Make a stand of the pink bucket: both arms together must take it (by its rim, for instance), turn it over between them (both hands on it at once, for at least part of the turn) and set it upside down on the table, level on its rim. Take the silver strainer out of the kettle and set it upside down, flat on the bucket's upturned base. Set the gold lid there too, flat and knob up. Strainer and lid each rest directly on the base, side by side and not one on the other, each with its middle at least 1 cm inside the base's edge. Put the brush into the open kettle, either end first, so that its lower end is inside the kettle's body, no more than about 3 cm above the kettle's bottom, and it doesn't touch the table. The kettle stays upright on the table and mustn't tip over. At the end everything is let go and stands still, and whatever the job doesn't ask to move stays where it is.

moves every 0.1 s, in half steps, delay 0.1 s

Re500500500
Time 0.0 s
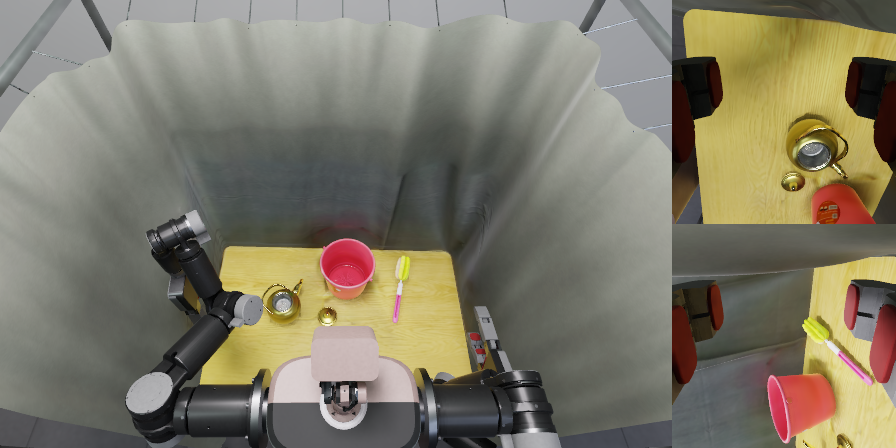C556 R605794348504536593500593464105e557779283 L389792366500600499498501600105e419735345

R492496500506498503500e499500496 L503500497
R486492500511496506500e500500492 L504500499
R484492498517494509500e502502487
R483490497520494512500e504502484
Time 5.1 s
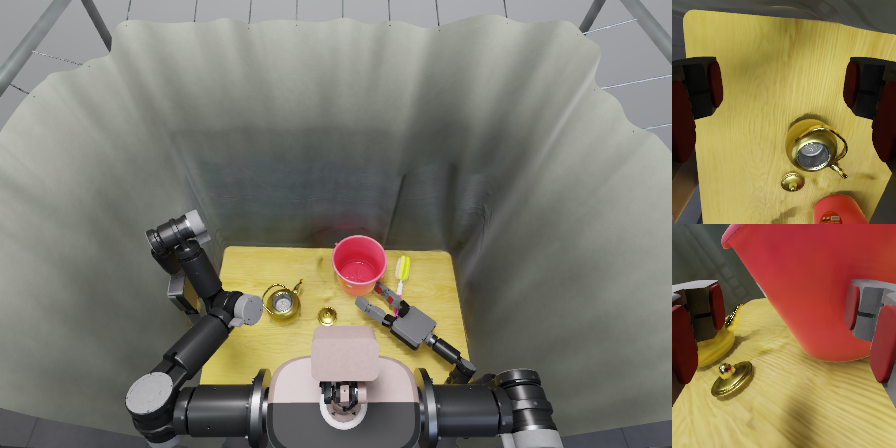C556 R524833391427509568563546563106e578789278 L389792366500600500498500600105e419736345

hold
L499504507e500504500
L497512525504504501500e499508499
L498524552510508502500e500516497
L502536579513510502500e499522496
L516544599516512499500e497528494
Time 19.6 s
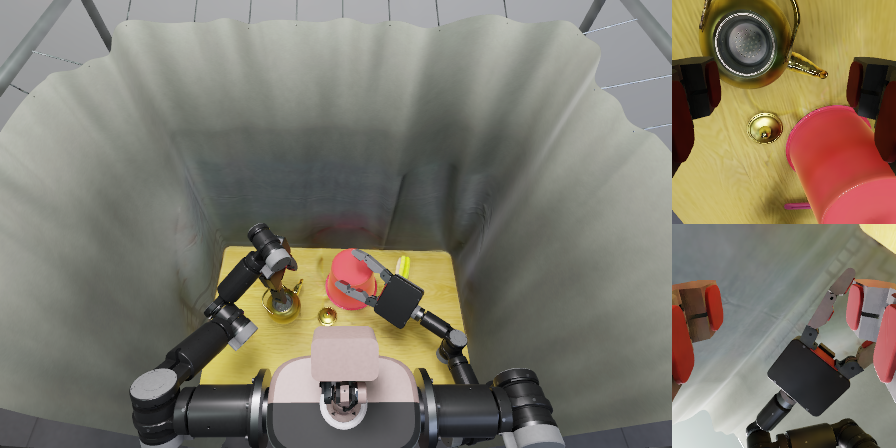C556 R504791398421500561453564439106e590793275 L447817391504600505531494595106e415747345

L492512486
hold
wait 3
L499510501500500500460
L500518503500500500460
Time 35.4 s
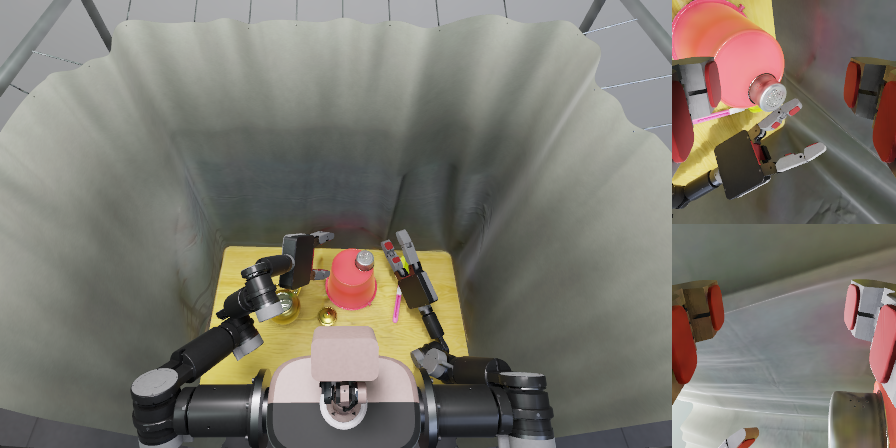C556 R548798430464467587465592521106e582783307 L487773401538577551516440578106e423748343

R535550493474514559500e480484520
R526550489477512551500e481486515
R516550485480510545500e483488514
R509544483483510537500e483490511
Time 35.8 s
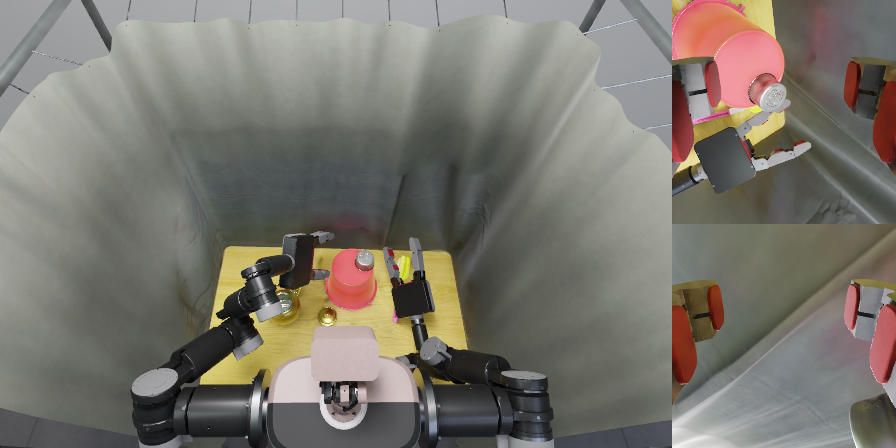C556 R557811429489475596427568509106e577780311 L487773401538577551516440578106e423748343

R500534483487508530500e486490508
R499526487490504521500e490494504
R496514490494502511500e500496506
R496508496497502506500e497498500
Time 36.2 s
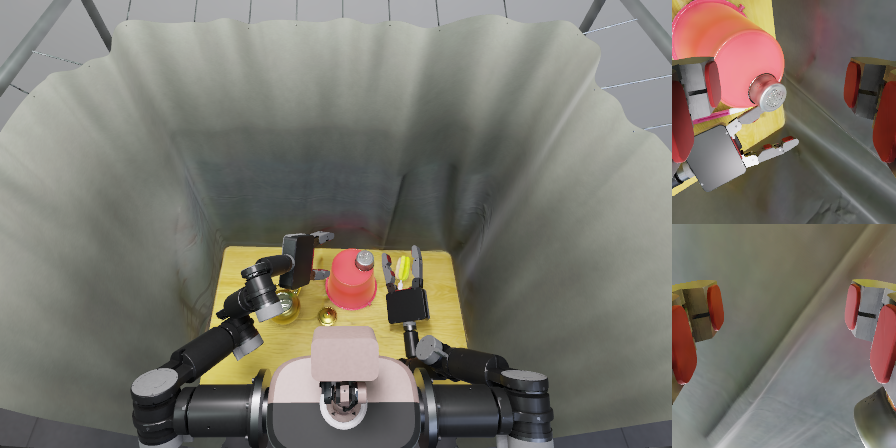C556 R557817425498483599415552507106e575778312 L487773401538577551516440578106e423748343

hold
hold
hold
hold
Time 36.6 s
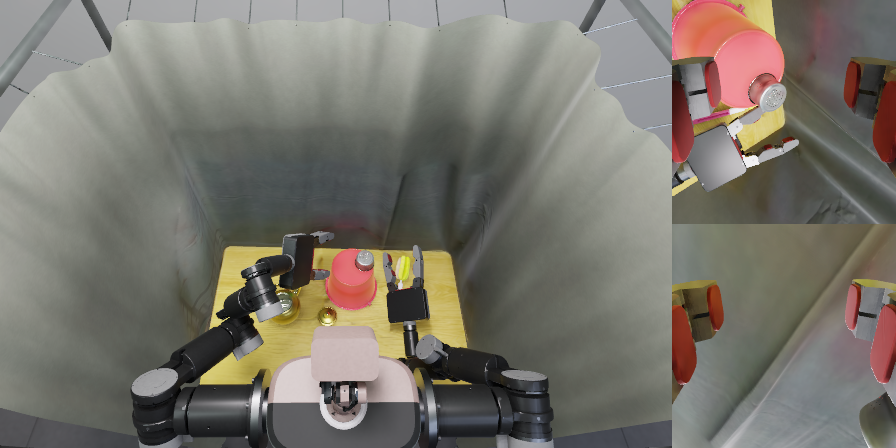C556 R558817426499483599415552508106e574777313 L487773401538577551516440578106e423748343

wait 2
R501502501e504496507
R508512511494502506500e507490516
R512524521487504510500e514482531
R526534533483506514500e514472543
R529546536477508517500e512466547
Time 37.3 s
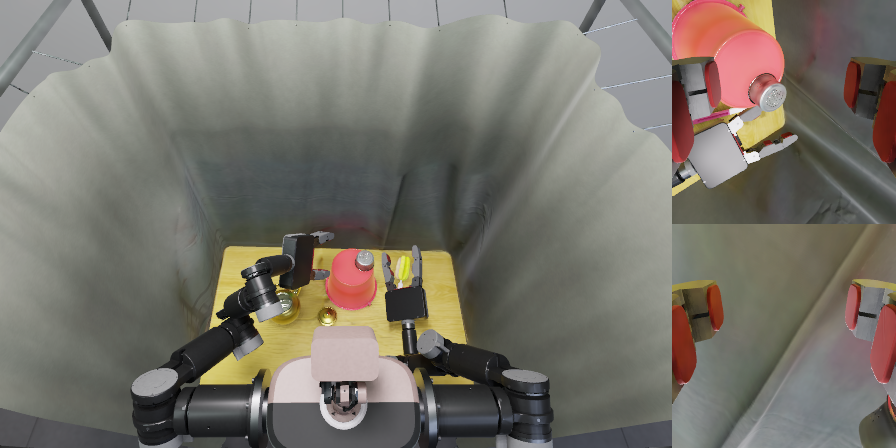C556 R559822428502490600412546506106e575774317 L487773401538577551516440578106e423748343

R526552533473508521500e515456553
R525556529470508524500e516446557
R521556519467510524500e516436557
R516552504464510524500e516426557
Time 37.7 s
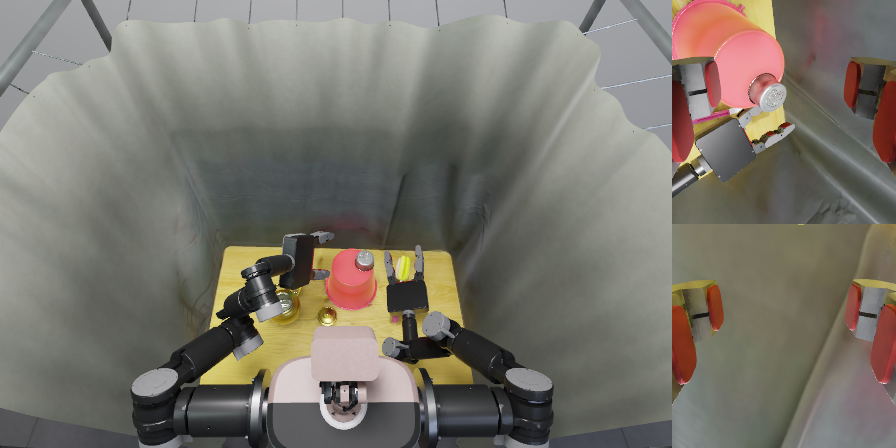C556 R563834434507513599405532503106e579764328 L487773401538577551516440578106e423748343

R507550485461508526500e519416554
R502542467460508525500e519410548
R498532449462508524500e516408540
R497524431462510521500e517406531
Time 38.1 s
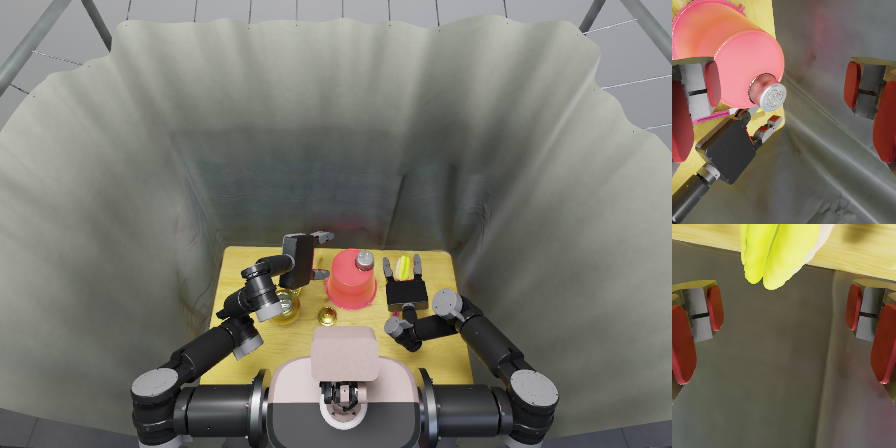C556 R561844429506543590401511502106e583746339 L487773401538577551516440578106e423748343

R500516417462508518500e517406523
R504506410466506514500e517410514
R511500405469508511500e515418507
R515496404470508510500e513422502
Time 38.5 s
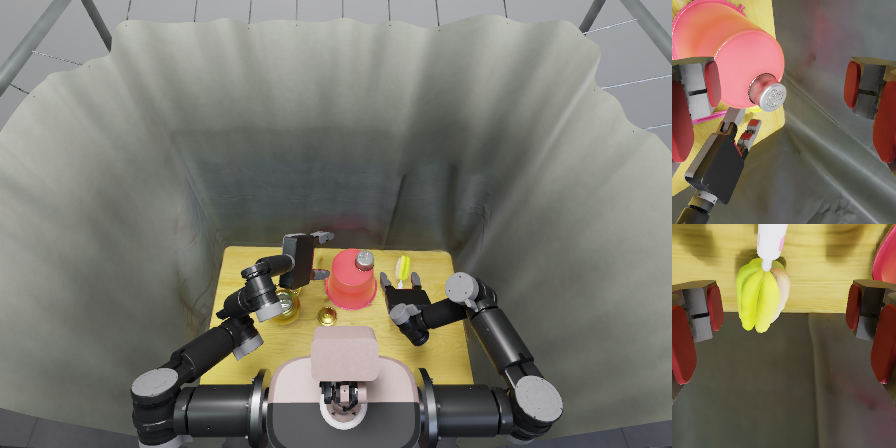C556 R557846414502564577400498504106e586729343 L487773401538577551516440578106e423748343

R522494414476506504500e511434497
R526494427482506501500e507450496
R526498441484506501500e507462496
R529502466490506498500e506478497
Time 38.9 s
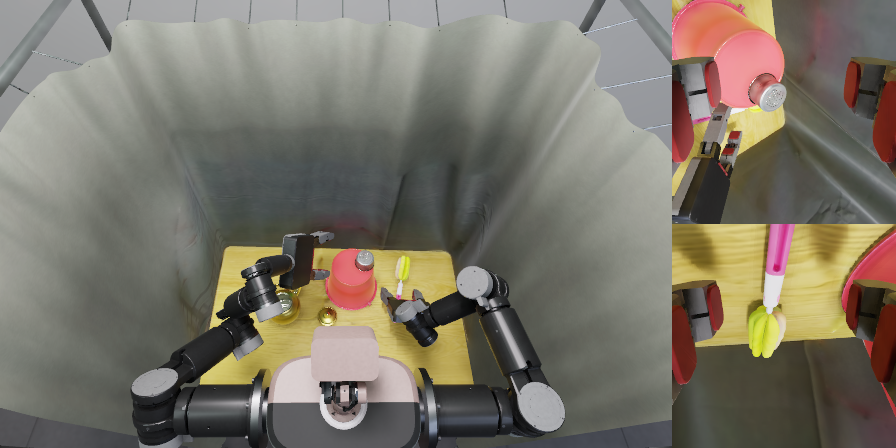C556 R556844394498577563401491508106e588715343 L487773401538577551516440578106e423748343

R527506485496504496500e500492500
R526508495
R527508496
R528508495499504496500
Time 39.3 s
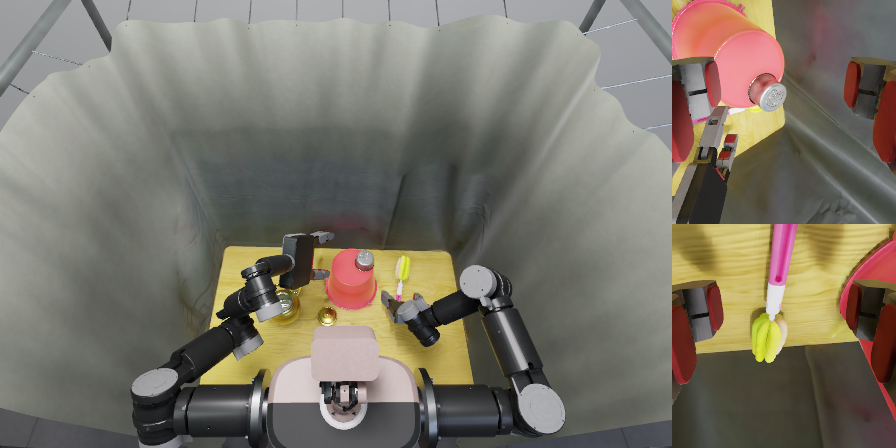C556 R556843391498579562401491509106e589712342 L487773401538577551516440578106e423748343

R527508493
R527510493496504496500
R517506497
R510502499
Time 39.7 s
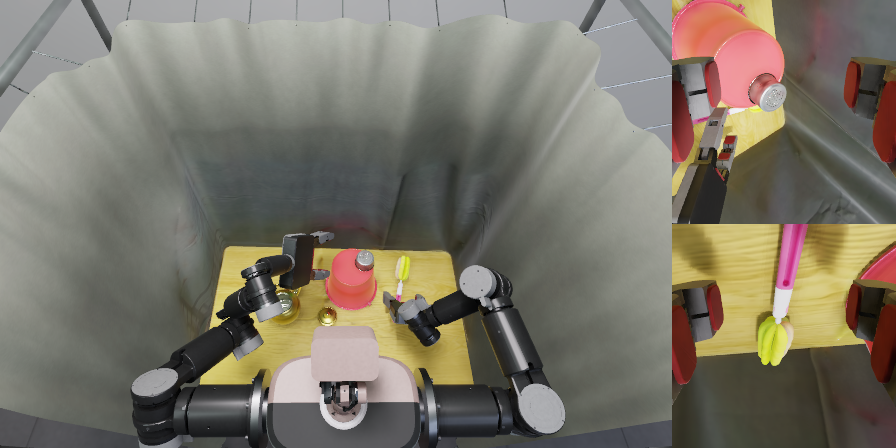C556 R558844391500580561401491510106e589712342 L487773401538577551516440578106e423748343

R506502497
R504502499
hold
hold
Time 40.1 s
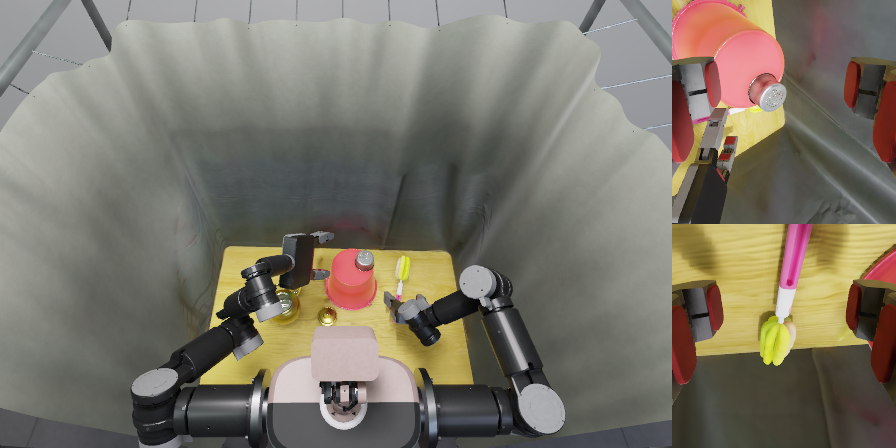C556 R559844391500580561401492511106e589712342 L487773401538577551516440578106e423748343

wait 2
L496518499494500500500e497508497
L484568496480500500500e489528491
L473626484465498498500e482552481
L464670466451496495500e476568470
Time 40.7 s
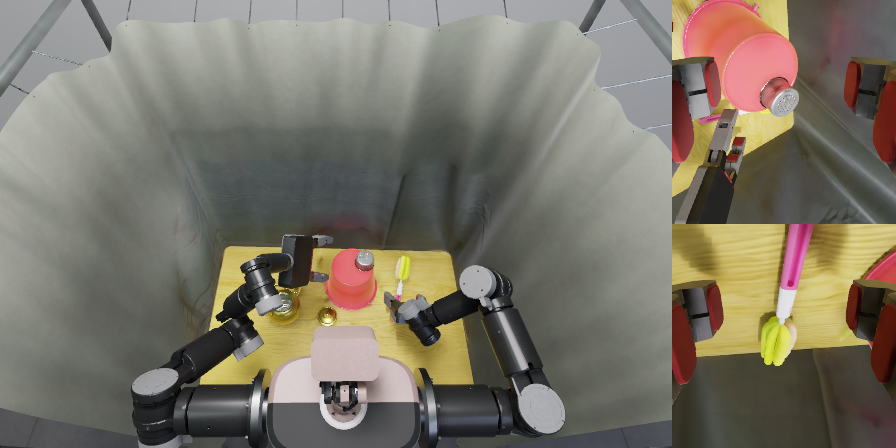C556 R559844391500580560401492511106e589712342 L485782400539582543516448584106e421752341

L458696440442496492500e474576461
L461690420444494488500e472574454
L470668409449494488500e475566452
L478628418461494488500e482550459
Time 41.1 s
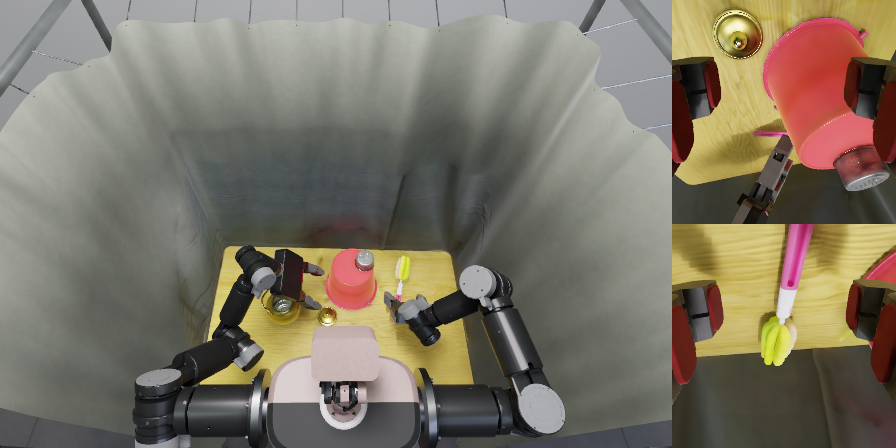C556 R559844391500580560401492511106e589712342 L477822387544589509512484598106e416766333

L488578445475496491500e489532472
L495530477490498498500e496510490
L499504496
hold
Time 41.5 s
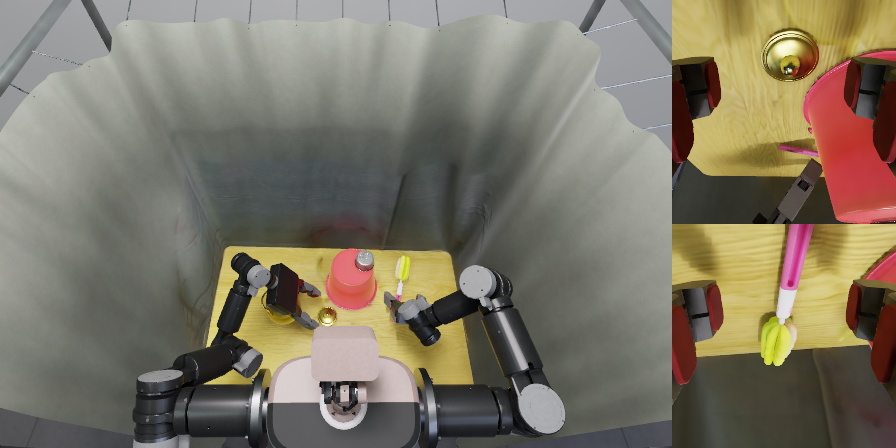C556 R559844391500580560401492511106e589712342 L475836377548588496508500600106e414772328

hold
hold
L507510501500500500460
L513520502500500500460
L514524503500500500484
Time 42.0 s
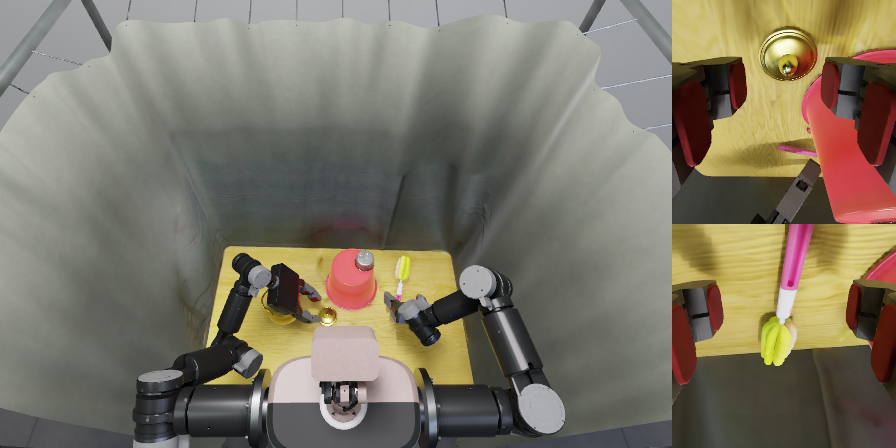C556 R559844391500580560401492511106e589712342 L476837378548588497508499600064e414773328

L507514501500500500492e477504505
L508512500500500500518e474504508
L513520502
L513524502500500500505
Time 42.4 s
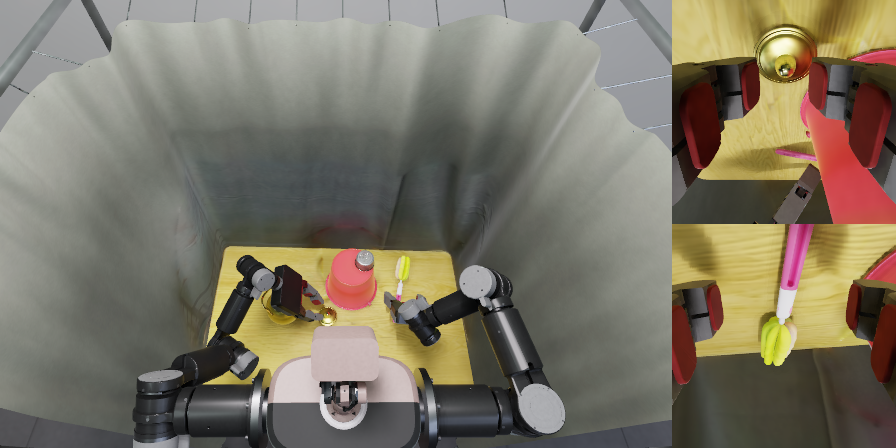C556 R559844391500580560401492511106e589712342 L478840379548588497508499600046e411773328

L508514500
L508512500
L514518503e487498507
L516522502500502500505e486498508
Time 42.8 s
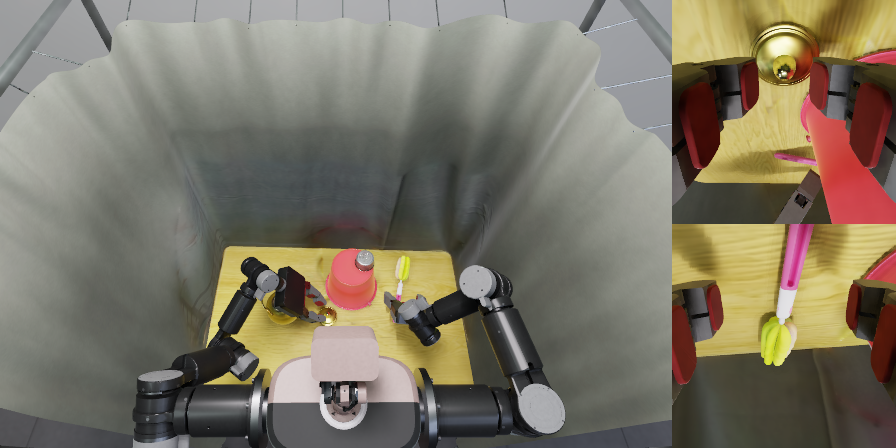C556 R559844391500580560401492511106e589712342 L481845379549587497508499600050e411774328

L507514499
L507514499
L511522500500500500507
L511524497
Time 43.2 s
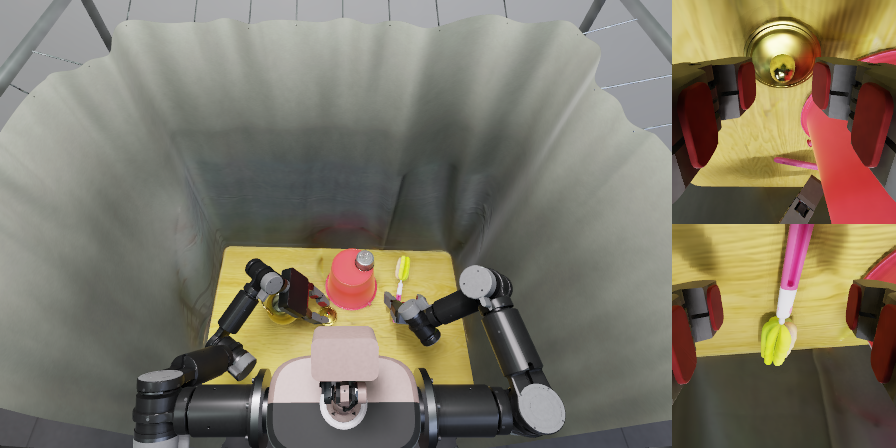C556 R559844391500580560401492511106e589712342 L483849379548587497508499600051e410774329

L511522497
L514524497500500500507e490500504
L510516499e487498507
L501514499
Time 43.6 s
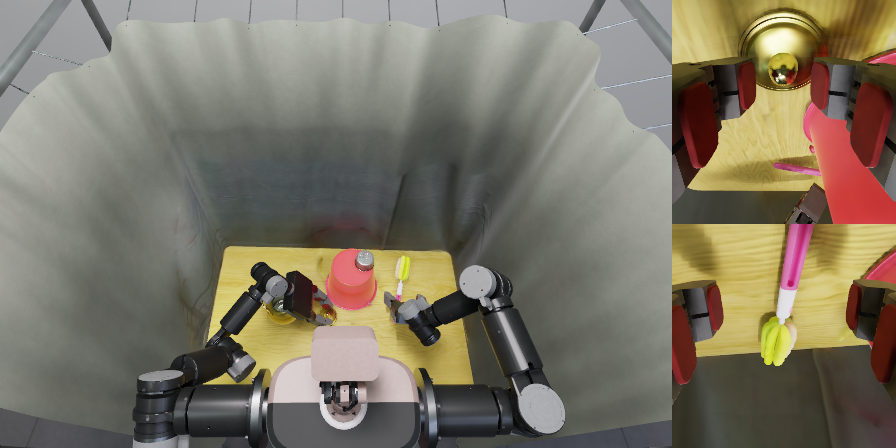C556 R559844391500580560401492511106e589712342 L487853379549587497509499600051e410774329

L503506500500500500468
L500502500500500500466
L499502499500500500483
L500500500500500500512
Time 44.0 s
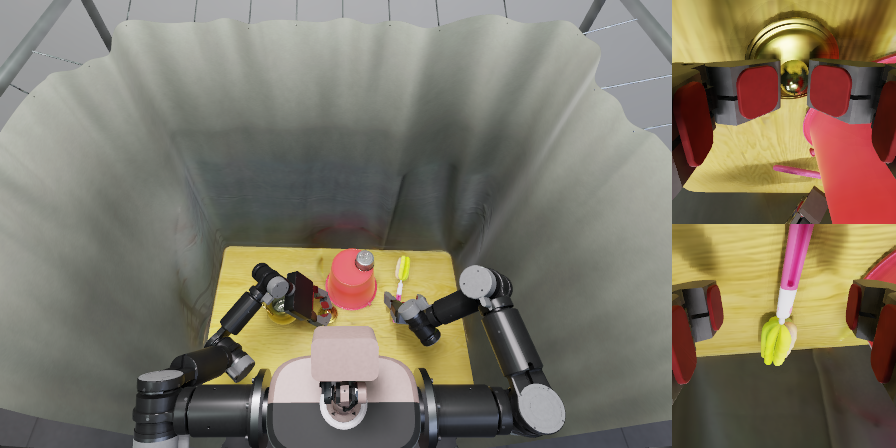C556 R559844391500580560401492511106e589712342 L487854379549587497508499600011e409774329

hold
hold
hold
hold
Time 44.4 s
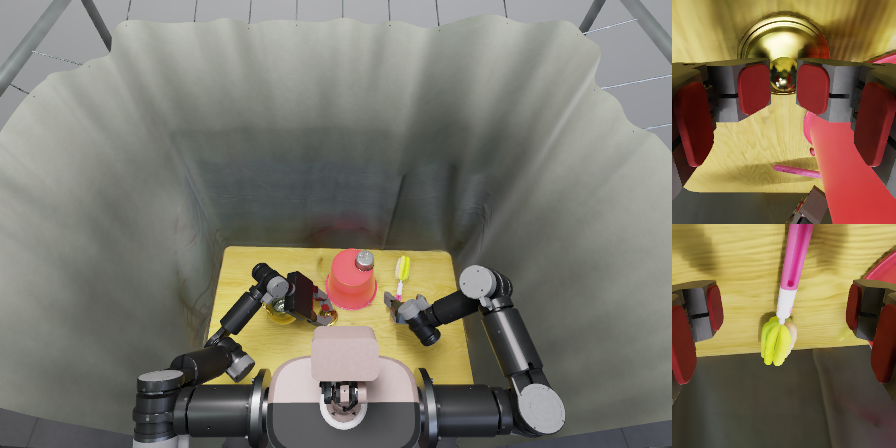C556 R559844391500580560401492511106e589712342 L487854379549587497509499600014e409774329

L500484500
L500470500
L489444506507492499500
L477420511516484499500
L467422521518484499500
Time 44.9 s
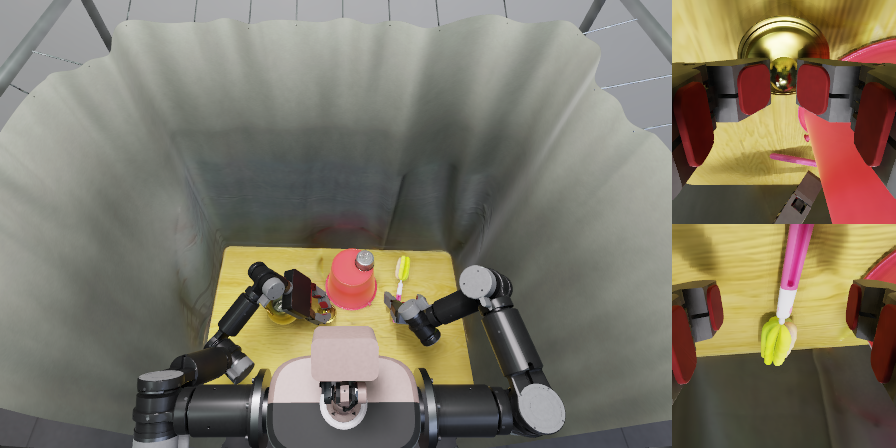C556 R559844391500580560401492511106e589712342 L485845380549587502504496600014e409775328

L460424528518484496500e479522479
L467424538511484497500e493496507
L475428544501486499500
L497420545493490499500
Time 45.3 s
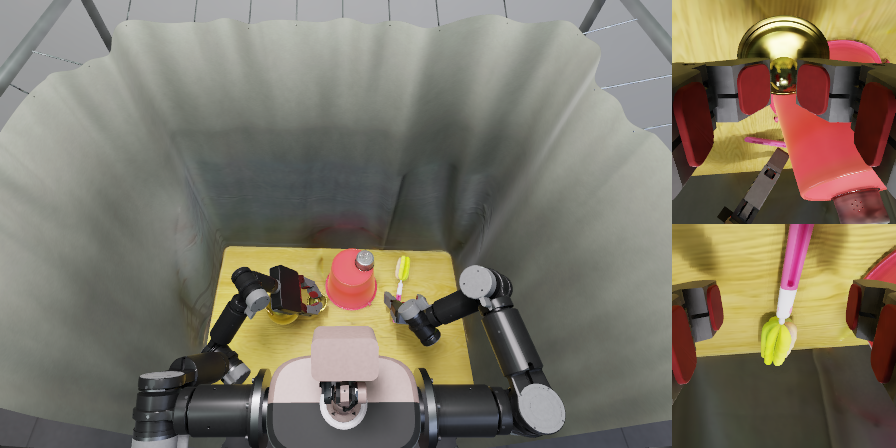C556 R559844391500580560401492511106e589712342 L477829386548586516492486599014e407776327

L515416544486490500500
L535418530486492500500
L549416522489494500500
L558424508492494500500
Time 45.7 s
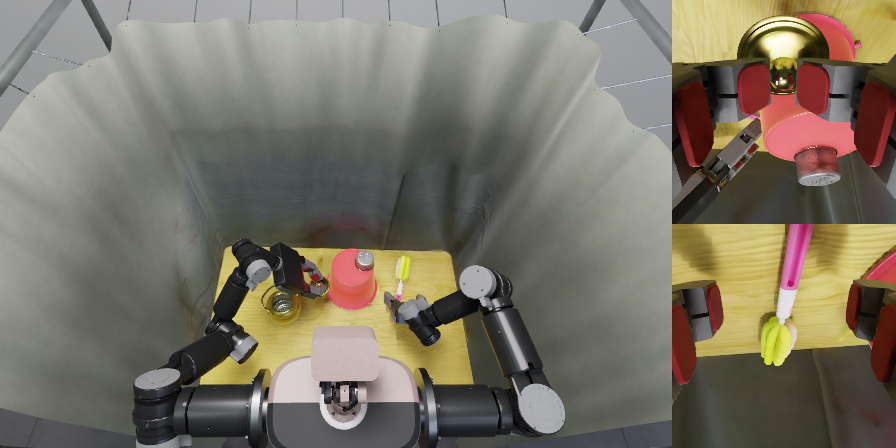C556 R559844391500580560401492511106e589712342 L482812393548587511485496599014e413761338

L567430497496494499500
L538462496
L510490499
hold
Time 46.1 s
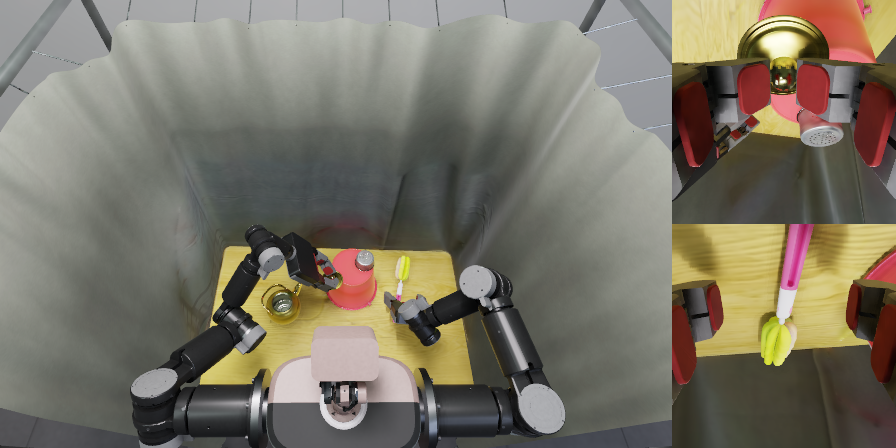C556 R559844391500580560401492511106e589712342 L492801393548587510482499598014e420749342

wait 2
L507500510
L515500519
L515498521
L515498521
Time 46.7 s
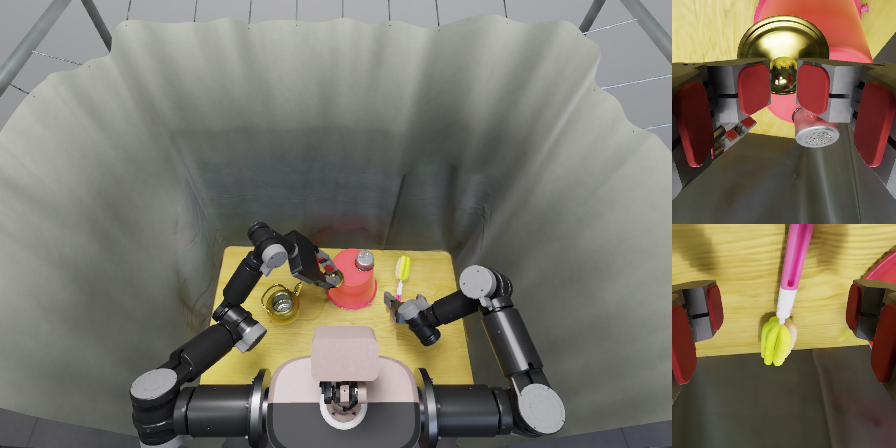C556 R559844391500580560401492511106e589712342 L493801395548587510482499598014e420747343

L517500523
L514500517
L513506516
L513514516
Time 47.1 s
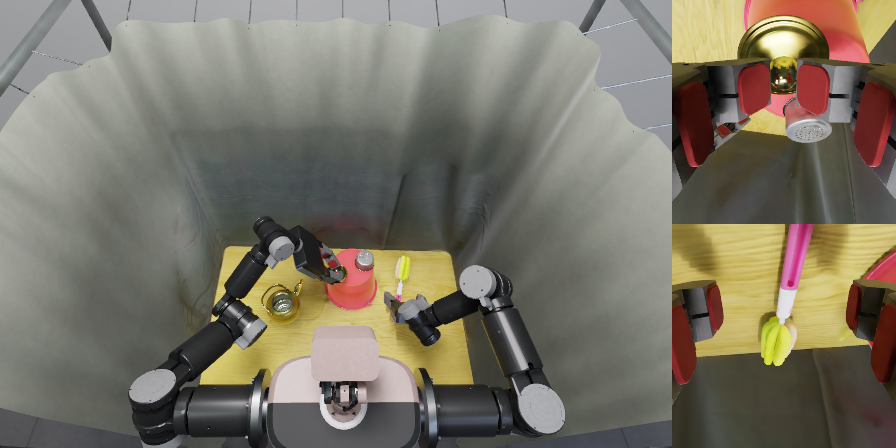C556 R559844391500580560401492511106e589712342 L497802400548587510482499598014e422741344

L513518516
L513518516
L510516513
L504518504
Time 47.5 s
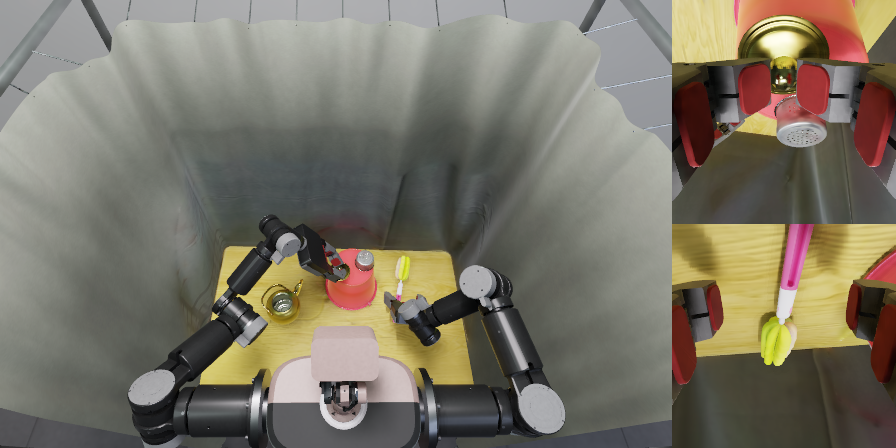C556 R559844391500580560401492511106e589712342 L499805404548587510482499598014e422739345

L501524501e487506504
L501520499e486506505
L499514499
L500506500500500500531
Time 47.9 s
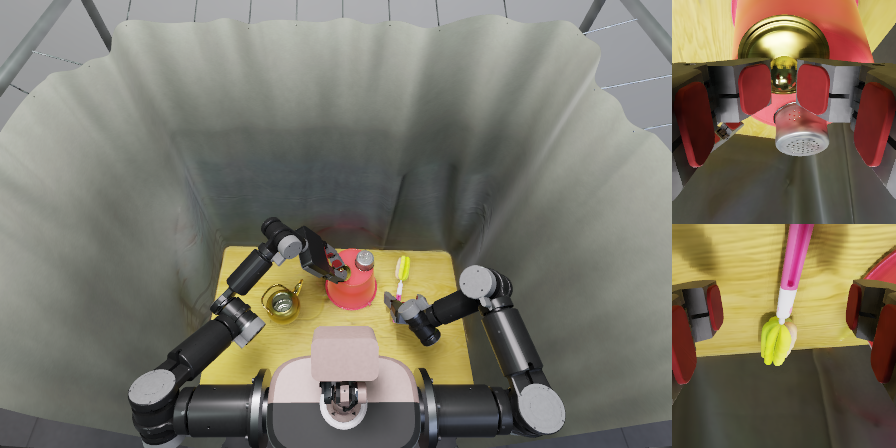C556 R559844391500580560401492511106e589712342 L500809404548587509482499598014e421739345

L500500500500500500531
L500494500500500500510
L500490500
L500464500
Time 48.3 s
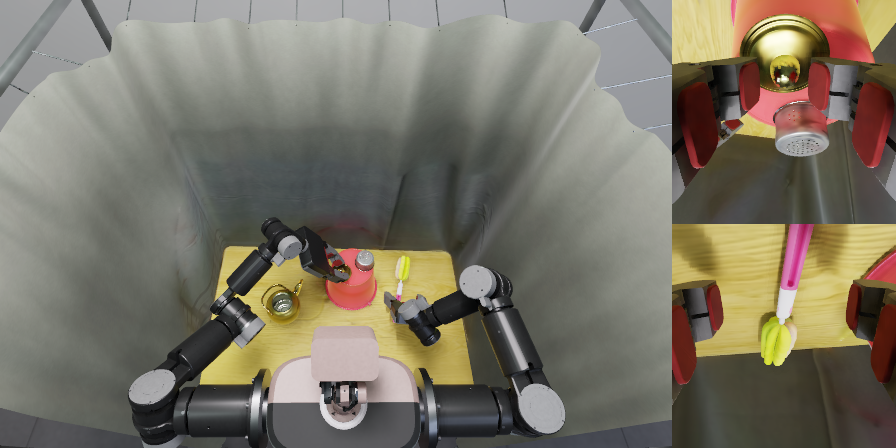C556 R559844391500580560401492511106e589712342 L500809404548587510482499598043e420739346

L500440500
L477426517509506489500
L456420532516510476500
L461416532519510473511
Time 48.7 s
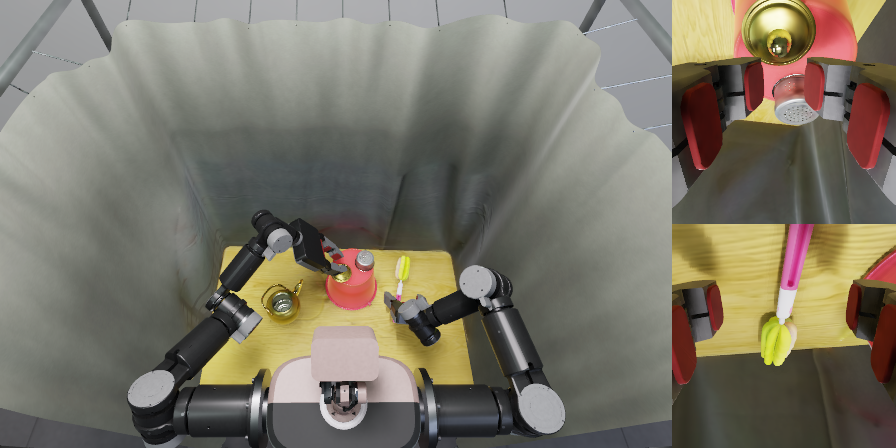C556 R559844391500580560401492511106e589712342 L497795406553584511485496599042e417737347

L470414524519512473500
L488414517517512475522e452510505
L500416514516510476525
L508432511516508482526
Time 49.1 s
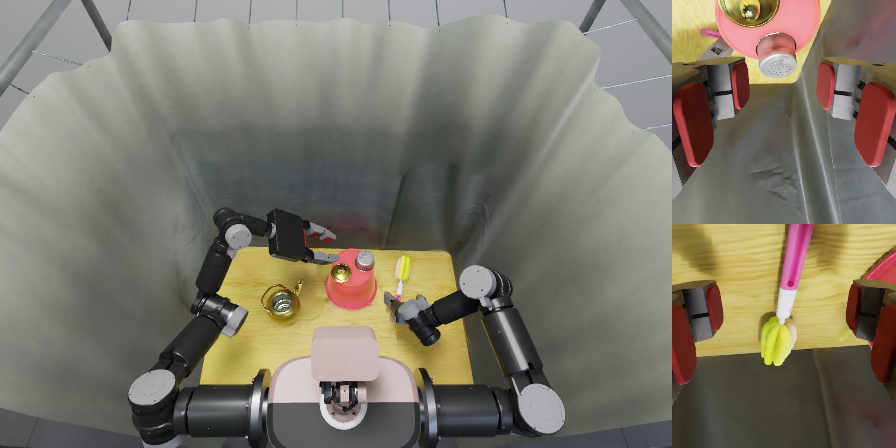C556 R559844391500580560401492511106e589712342 L492780410568572516491487599062e406742348

L514448509513506487520
L511458511510504490526
L507462516509502492519
L503478509504502496507
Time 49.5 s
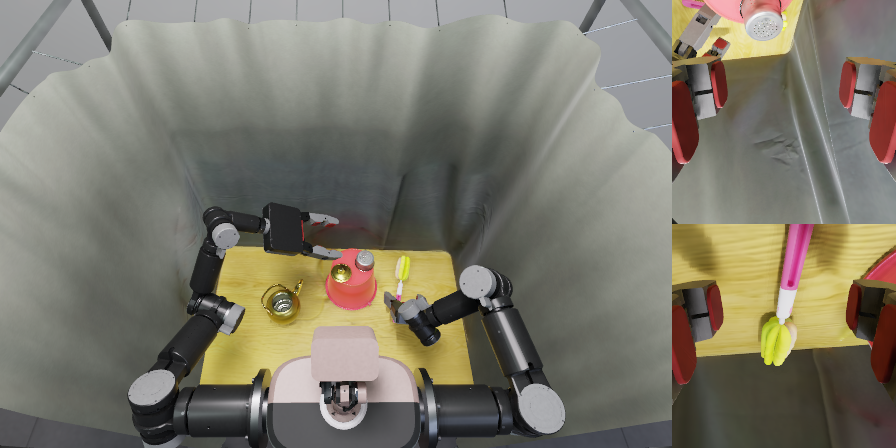C556 R559844391500580560401492511106e589712342 L495766413577561519495476597102e403742348

L501494501
hold
hold
hold
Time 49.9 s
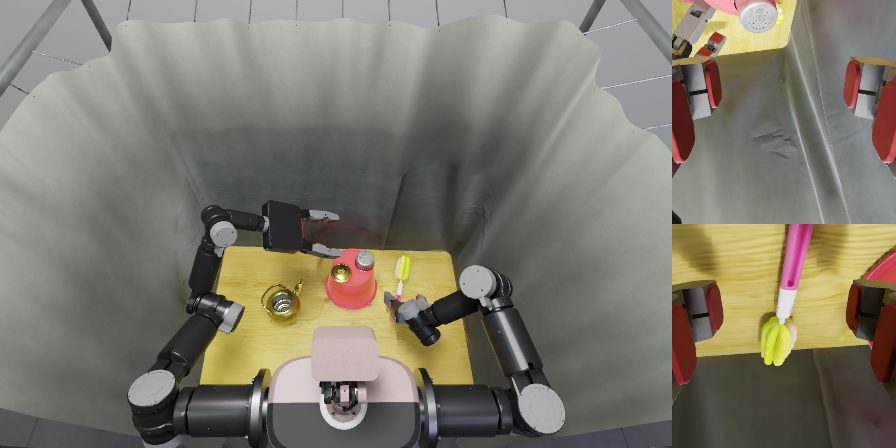C556 R559844391500580560401492511106e589712342 L495764413577560519495475597106e403741349

R500504508499500504482
R500508517496498507482
R504506524494500508484
R503506523494502508481
R505508526487508504481
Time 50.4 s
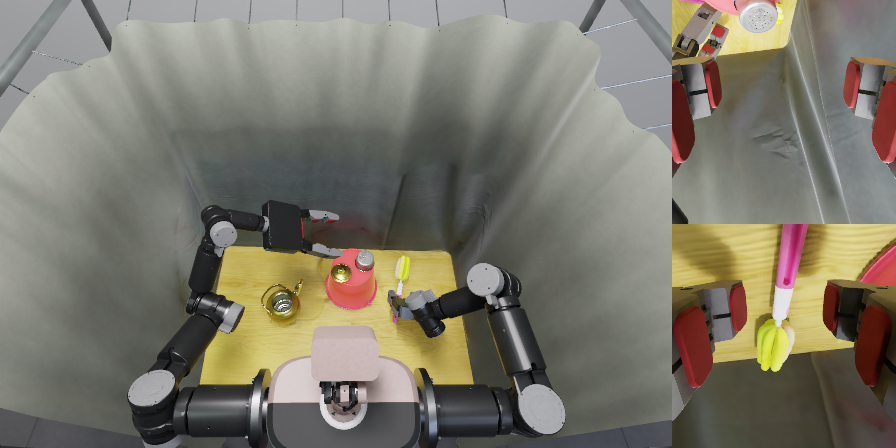C556 R559846394496582557401487511068e594711342 L495764413577560519495475597106e403741349

R503510525482514501486
R500508528480518503496
R501508530479520501487
R501504521484516501507
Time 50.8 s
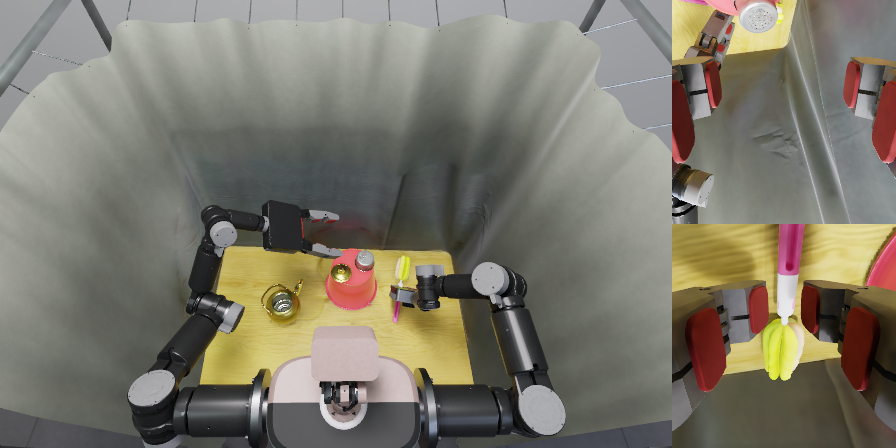C556 R560848400500589546403489522036e596710342 L495764413577560519495475597106e403741349

R498514513494506500500
R501522513
R500524508
R501522507
